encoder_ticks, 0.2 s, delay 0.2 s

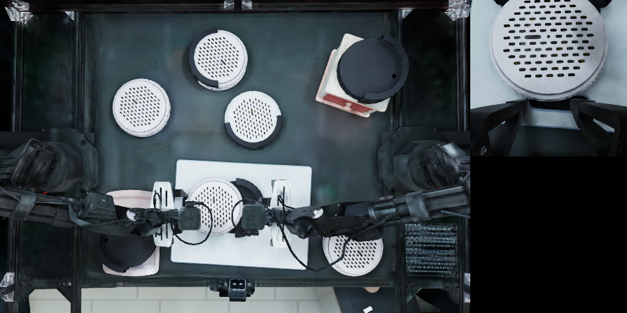R joints 19 6 32 -25 26 42, -101 -56 61, 2 48 -88, -100 3 0, 4. L joints -23 2 45 29 22 -50, -106 140 22, 1 -42 -91, -100 -1 0, 51. Camera 2 -5 867, 3 1 -100, 0 -100 -1
2264,2113,2413,1758,2339,2525,4,1781,2072,2555,2376,2304,1485,51

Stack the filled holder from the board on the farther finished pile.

2277,2102,2499,1758,2286,2519,4,1769,2063,2567,2417,2297,1447,50
